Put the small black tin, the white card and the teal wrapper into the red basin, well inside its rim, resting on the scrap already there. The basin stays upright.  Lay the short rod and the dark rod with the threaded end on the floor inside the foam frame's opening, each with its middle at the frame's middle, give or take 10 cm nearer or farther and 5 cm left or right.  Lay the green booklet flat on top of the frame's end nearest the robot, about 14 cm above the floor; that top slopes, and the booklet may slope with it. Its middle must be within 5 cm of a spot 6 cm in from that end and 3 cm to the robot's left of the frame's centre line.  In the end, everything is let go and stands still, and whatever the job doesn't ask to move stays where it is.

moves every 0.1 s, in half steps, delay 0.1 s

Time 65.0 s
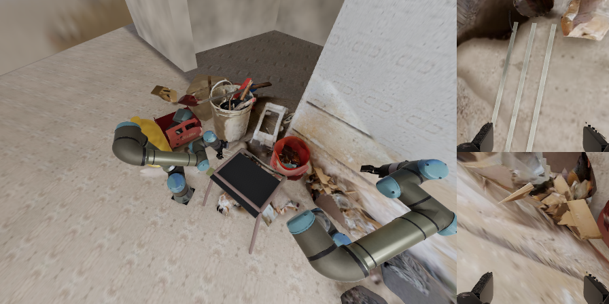C553 R695690355516588544407499536088 L491755435527593526485531406087

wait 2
L481552464491514511500
L433652385474544530500
L372726313455568545500
L398660362467550532500
L419596407476532521500
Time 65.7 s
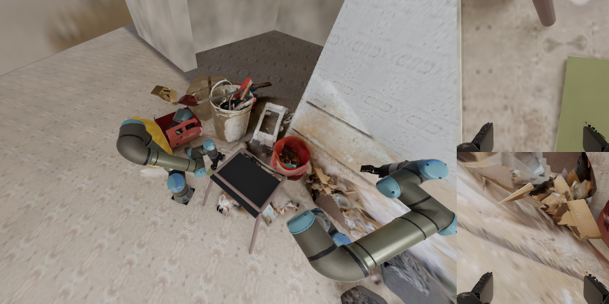C553 R695690355516588544407499536088 L477781414514599504456509411087

L469532465491512508500
L474526472492510506500
hold
hold
hold
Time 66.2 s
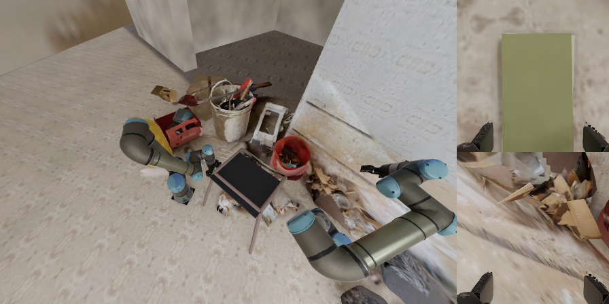C553 R695690355516588544407499536088 L470789406508600495447500415087

hold
L500508500
L500522500
L497528500
L497518500
L497506500
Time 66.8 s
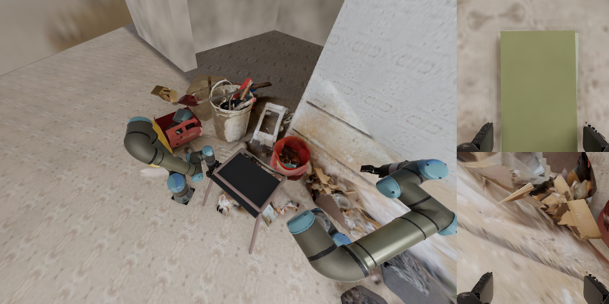C553 R695690355516588544407499536088 L470792406508600495447500415087

hold
hold
hold
L498502499502500501468
L498500499502500501468
L500500500500500500470
